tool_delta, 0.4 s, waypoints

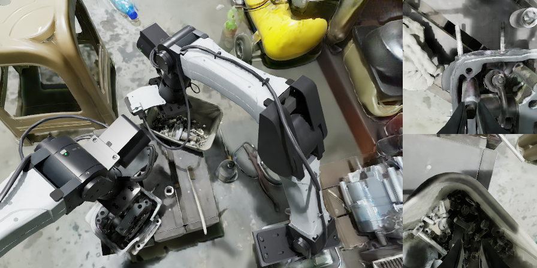R -26 659 311, -19 97 -11, -47 1 88, 16. L -105 598 107, 8 99 8, 78 -1 -63, 10. Camera 716, 10 93 36, 99 -11 0

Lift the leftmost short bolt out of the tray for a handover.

R500500500499500499501 L497500502501516500490
